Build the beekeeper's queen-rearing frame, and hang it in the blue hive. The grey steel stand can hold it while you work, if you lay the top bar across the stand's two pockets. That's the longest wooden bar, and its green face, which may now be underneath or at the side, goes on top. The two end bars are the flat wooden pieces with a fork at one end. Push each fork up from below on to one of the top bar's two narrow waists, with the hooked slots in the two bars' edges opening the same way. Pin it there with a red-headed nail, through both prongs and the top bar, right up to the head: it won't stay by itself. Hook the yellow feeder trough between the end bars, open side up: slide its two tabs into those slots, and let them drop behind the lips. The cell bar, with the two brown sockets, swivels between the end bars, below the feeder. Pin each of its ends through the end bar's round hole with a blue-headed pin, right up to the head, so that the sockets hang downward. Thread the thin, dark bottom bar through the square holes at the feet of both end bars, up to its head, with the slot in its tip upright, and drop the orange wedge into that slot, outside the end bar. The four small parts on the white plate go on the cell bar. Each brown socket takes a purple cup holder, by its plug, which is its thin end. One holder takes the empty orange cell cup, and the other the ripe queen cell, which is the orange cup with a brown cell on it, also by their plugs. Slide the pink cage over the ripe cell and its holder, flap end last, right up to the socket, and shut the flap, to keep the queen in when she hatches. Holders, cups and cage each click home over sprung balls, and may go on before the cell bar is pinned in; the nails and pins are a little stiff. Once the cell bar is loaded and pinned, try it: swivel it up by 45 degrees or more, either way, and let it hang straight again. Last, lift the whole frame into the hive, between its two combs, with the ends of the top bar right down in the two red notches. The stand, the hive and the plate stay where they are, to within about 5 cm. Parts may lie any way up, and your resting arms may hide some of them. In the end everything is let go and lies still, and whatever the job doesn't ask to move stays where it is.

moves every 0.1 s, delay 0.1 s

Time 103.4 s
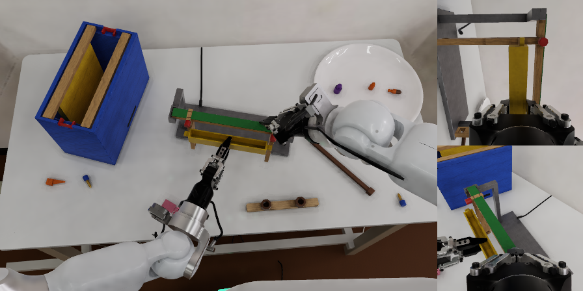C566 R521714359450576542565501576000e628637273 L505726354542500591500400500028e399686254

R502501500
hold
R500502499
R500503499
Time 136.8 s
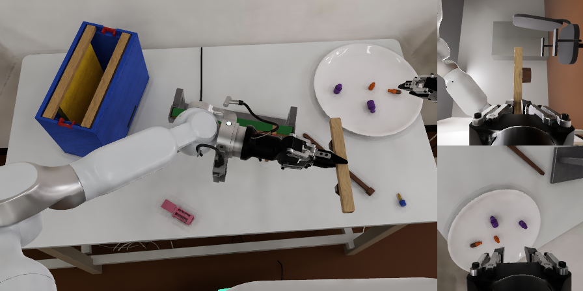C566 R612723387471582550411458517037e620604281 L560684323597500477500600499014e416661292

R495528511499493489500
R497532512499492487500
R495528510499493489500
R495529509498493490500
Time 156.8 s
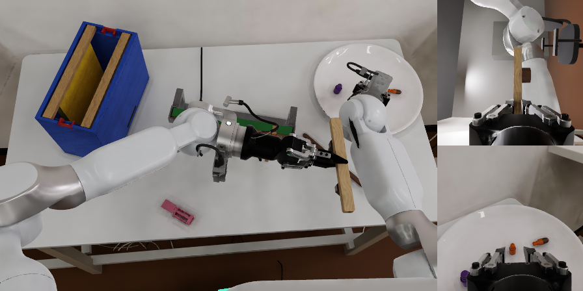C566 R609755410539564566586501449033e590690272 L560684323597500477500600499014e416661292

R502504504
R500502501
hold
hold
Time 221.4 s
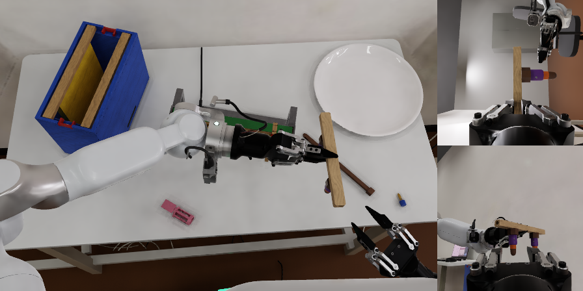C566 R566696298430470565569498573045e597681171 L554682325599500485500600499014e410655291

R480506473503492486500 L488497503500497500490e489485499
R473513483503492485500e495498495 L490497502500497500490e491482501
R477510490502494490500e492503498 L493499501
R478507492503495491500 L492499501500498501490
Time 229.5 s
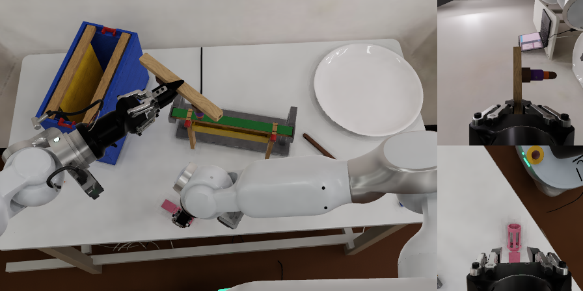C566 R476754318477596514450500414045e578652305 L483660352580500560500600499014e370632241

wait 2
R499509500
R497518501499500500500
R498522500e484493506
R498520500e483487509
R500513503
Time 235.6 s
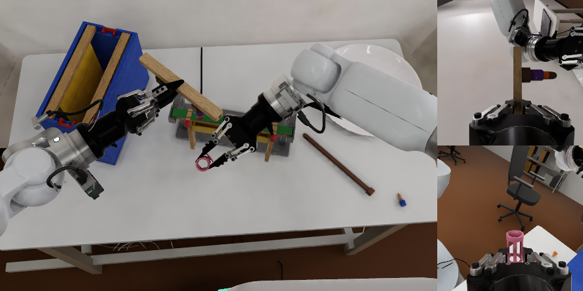C566 R489703329425549456437467571025e601635299 L483660352580500560500600499014e370632241

R503482516485512502490
R502482516486512502490
R502482516486513502490
R502482515486513503490e509507493
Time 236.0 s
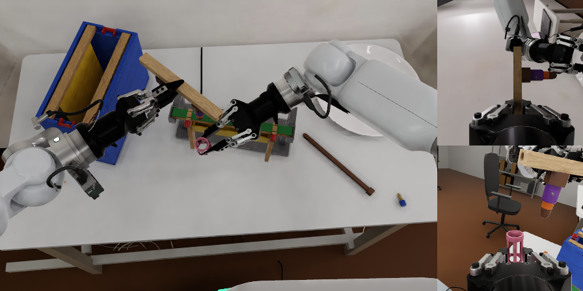C566 R488695336416538461452484586025e603636298 L483660352580500560500600499014e370632241

R502482515486512503490e510507492
R502481515485512503490
R502489509492507502490
R502498502
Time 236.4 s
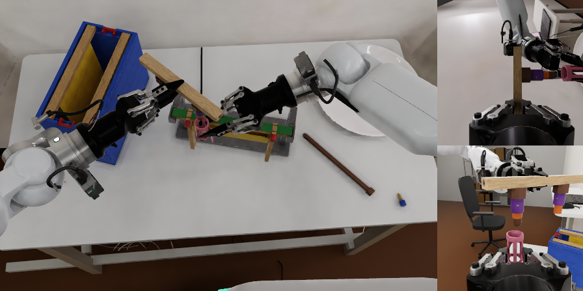C566 R488688341409528469468500595025e606638296 L483660352580500560500600499014e370632241

hold
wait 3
R498495501500500502490
R495491502500500504490
R496490501
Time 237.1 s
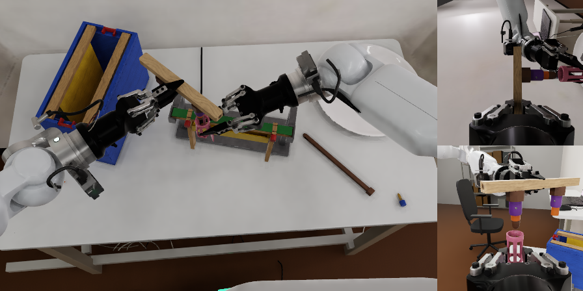C566 R488686342408526470469500595025e607638295 L483660352580500560500600499014e370632241

R498492500
R499492499
R499491499
R500492500
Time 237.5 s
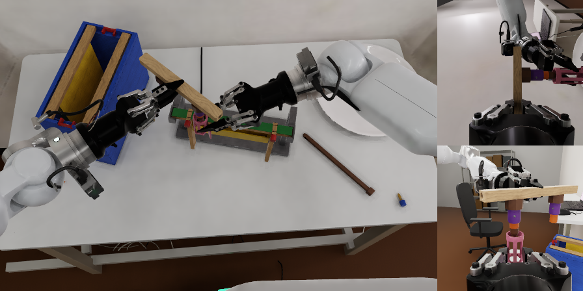C566 R487684342408524469468500595025e606638295 L483660352580500560500600499014e370632241

R500492501
R500492500
R500491500
R500494500
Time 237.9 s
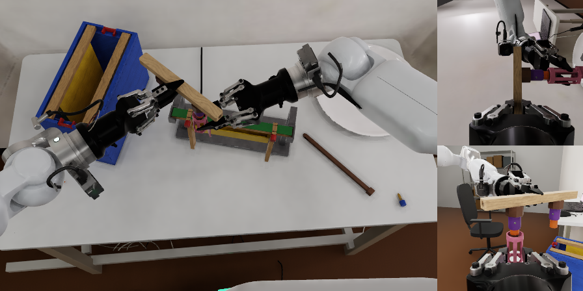C566 R487681342408524469468500595025e607637295 L483660352580500560500600499014e370632241

R500497501
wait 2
R500499500
R501498499500500498490
R501496499
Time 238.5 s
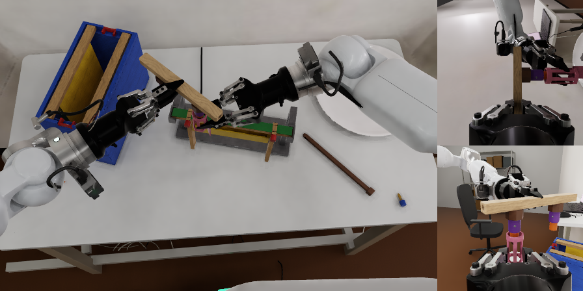C566 R487680342408524469468500595025e607636295 L483660352580500560500600499014e370632241

R500494500
R500495500
R500494500
R500494500
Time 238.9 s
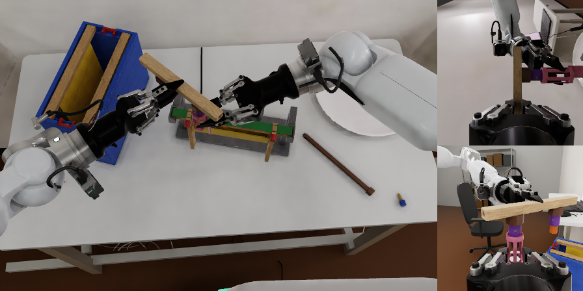C566 R487678342408526469468500595025e608635295 L483660352580500560500600499014e370632241

R500495501
R500496500
R500496500
R500495500
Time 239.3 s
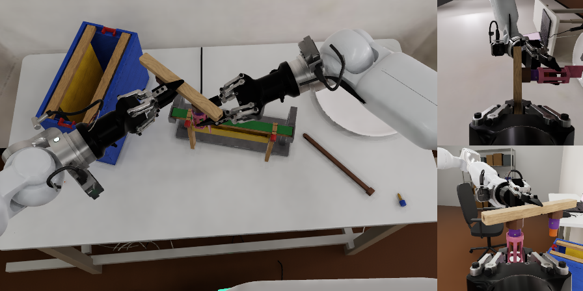C566 R487677342408526469468500595025e608634295 L483660352580500560500600499014e370632241

R500495500
R500495500
R500494500
R500494500
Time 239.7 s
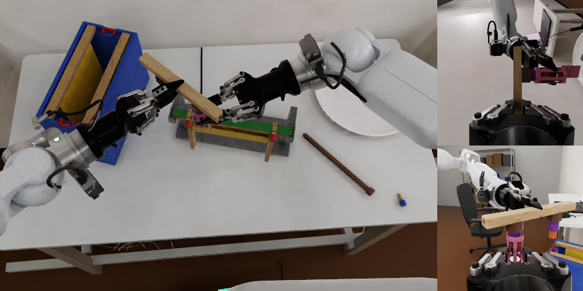C566 R487675342408526469468501595025e608633295 L483660352580500560500600499014e370632241

R500495500
R500496500
R500496500
R500496500
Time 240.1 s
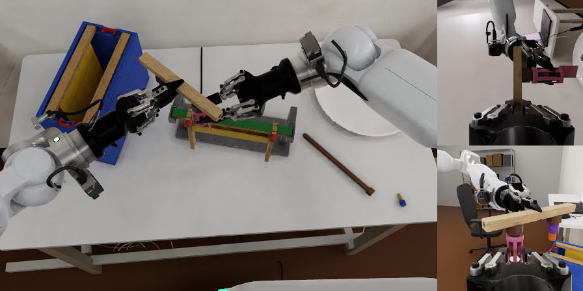C566 R487674342408526469469500595025e608633295 L483660352580500560500600499014e370632241

R500496500
R500496500
R500495499
R500496499
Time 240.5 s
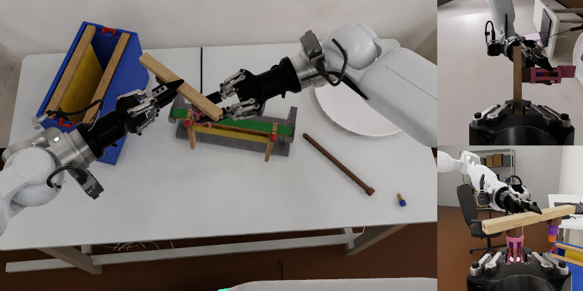C566 R487673342408526469468501595025e609632294 L483660352580500560500600499014e370632241

R499496500
R499496500
R499495500
R499495500
R499495500
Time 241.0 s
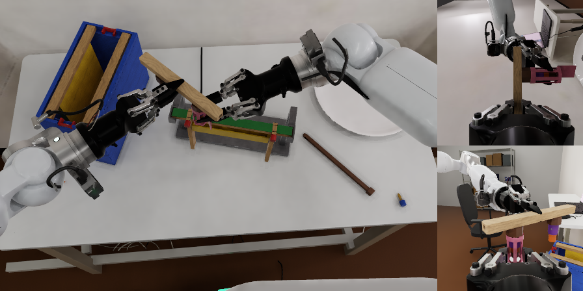C566 R488673342408526469469501595025e609632294 L483659352580500560501600500014e370632241

R499495500
R499495500
R500500500
hold
hold
L500502501
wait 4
R500499500500500499517
R500499500500500499517
R500499500500500500514
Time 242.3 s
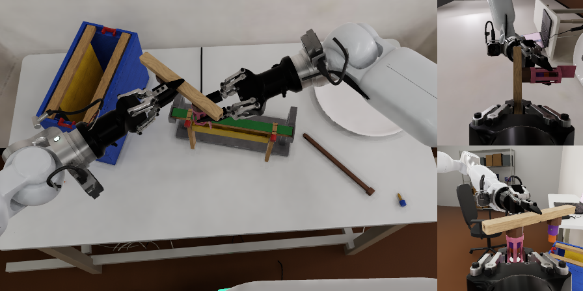C566 R487672342408526470469500595032e609632294 L483660352580501560500600499014e370632241

R501504499 L502494499
R501504499 L502494499
R501503500 L501495499
R501502500 L501497499
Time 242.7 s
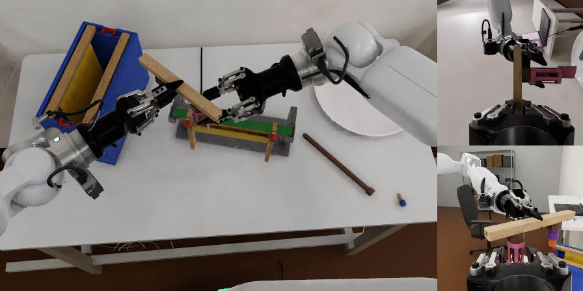C566 R487672342408526469468500595041e609632294 L483660352580501560500600499014e370632241

L501498499
hold
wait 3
R511497504
R523494507
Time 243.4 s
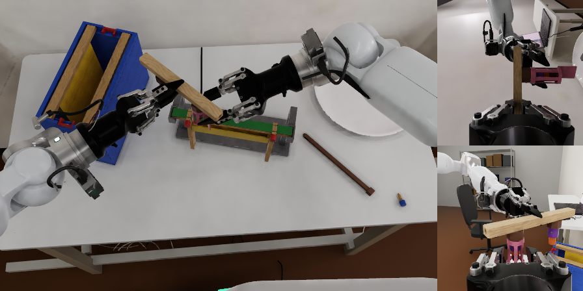C566 R488672342408526469468501595041e609632294 L483660352580500560500600499014e370632241

R529502515500503503460
R527510518500506507460
R519514512498505505471
R512517507498505507492
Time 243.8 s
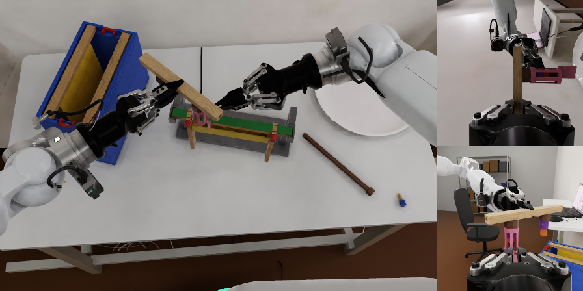C566 R498674347406521473472500596004e612635292 L483660352580500560500600499014e370632241

R507515507499506510500
R508520505498506508500
R506513504499504505500
R502508500499505507500
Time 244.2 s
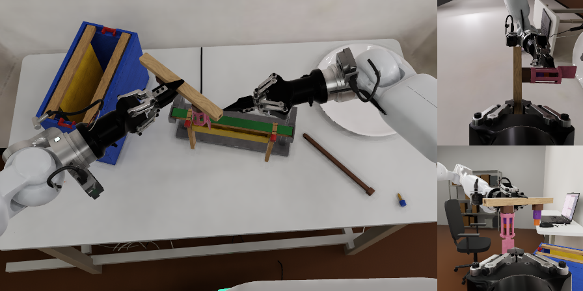C566 R501681349403510480479499598000e613642289 L483660352580500560500600499014e370632241

R499505497498507510500
R499509492497506509500
R500505495499503505500
R500502496499503505500
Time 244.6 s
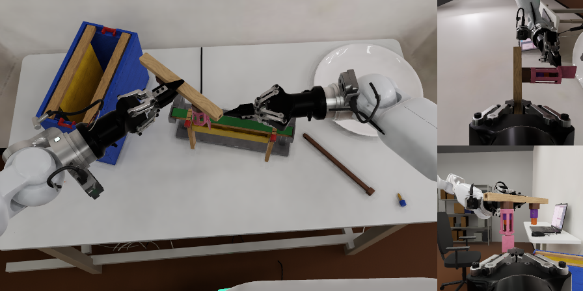C566 R500683348401500487487499599000e615647286 L483660352580500560500600499014e370632241

R499500496500505507500
R498504493499505507500
R498504493498504507500
R499502496499503505500e502515490
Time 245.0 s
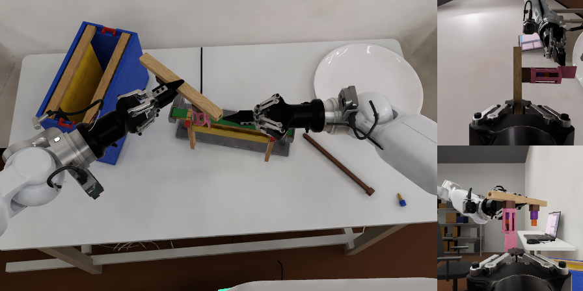C566 R500684346401491493493499600000e617650283 L483660352580500560500600499014e370632241

R500501498e502510493
hold
hold
hold
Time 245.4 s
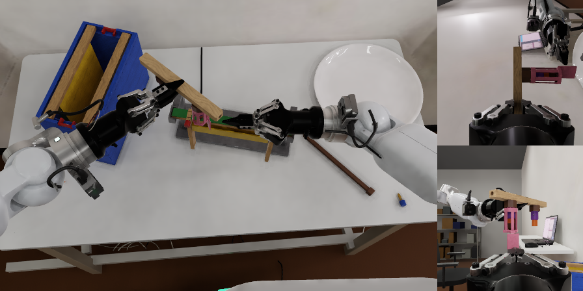C566 R500684345401488495495499600000e617653281 L483660352580500560500600499014e370632241

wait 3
R492499499
R484498499
R481498496
R482499495
R485499495e496508500
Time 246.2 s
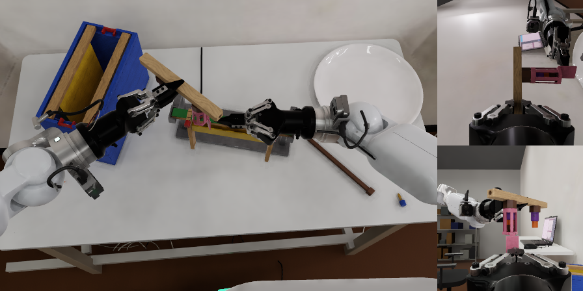C566 R495684345401488496496499600000e616654281 L483660352580500560500600499014e370632241

R486499495e497509499
R488495495
R488494495
R490492496
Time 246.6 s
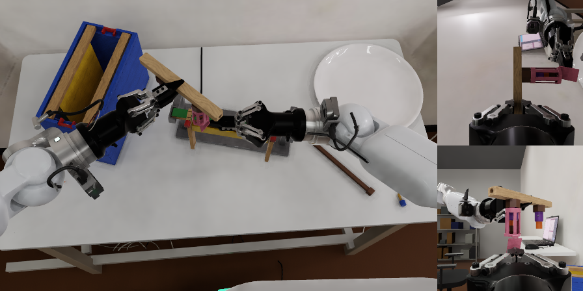C566 R490683343401488496496500600000e615656281 L483660352580500560500600499014e370632241

R492490497
R494491497
R496492498
R499495500
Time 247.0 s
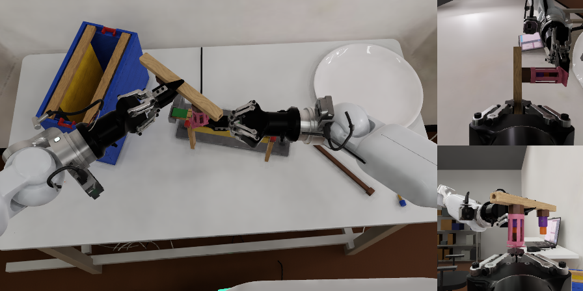C566 R487680342401488495495500600000e615655282 L483660352580500560500600499014e370632241

R500497500
R500498500
R500498500
hold
R499498500
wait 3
R500503500
R500507500
R500510500
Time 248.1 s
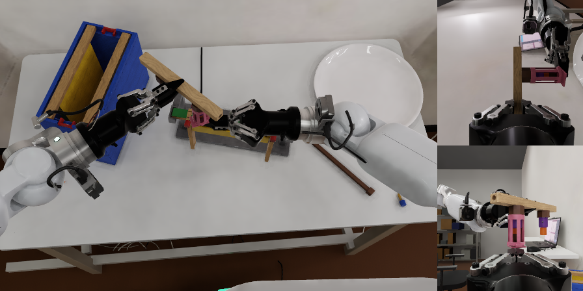C566 R487680342401488495495499600000e616655282 L483659352580500560500600500014e370632241

R500509500
R500509499
R500510499
R500512499
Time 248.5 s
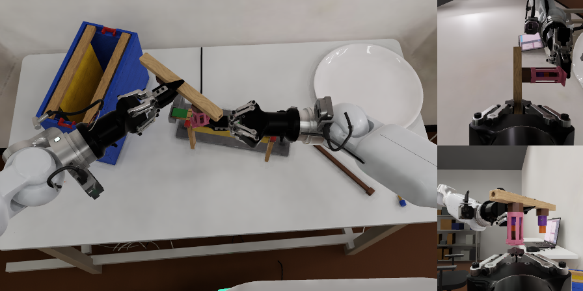C566 R487681342401487495495499600000e615656282 L483660352580500560500600499014e370632241

R500513499e497510497
R500509499e498509497
R500505500
R500504499
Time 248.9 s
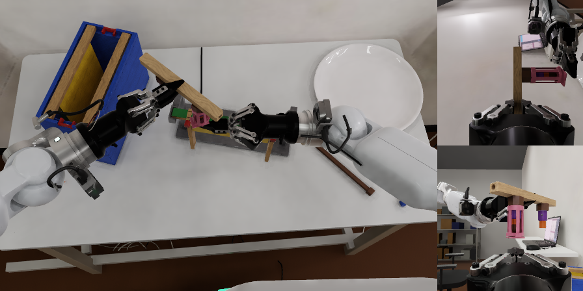C566 R487684342401487495495499600000e614658281 L483660352580500560500600499014e370632241

R500505499
R500505499
R500503499
hold
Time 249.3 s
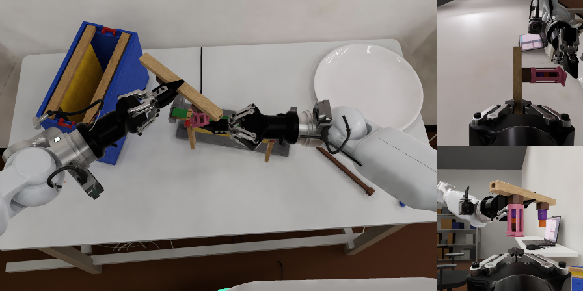C566 R487684342401487495495499600000e615658281 L483660352580500560500600499014e370632241

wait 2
R513503494501505501532
R527506488503510501532
R536509484503512501526
R525506490501507501508e519504470
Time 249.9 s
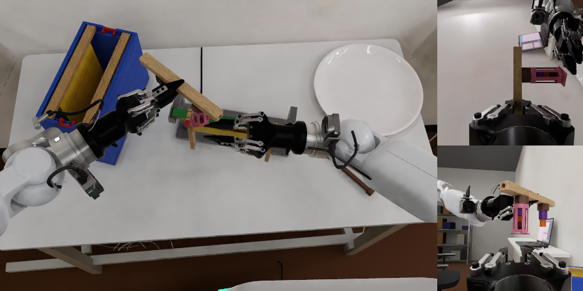C566 R493685339401486503504496600028e620658275 L483660352580500560500600499014e370632241

R524506489501507501500e517506469
R529504488503511502500
R536509484502512502500
R525506490501508501500
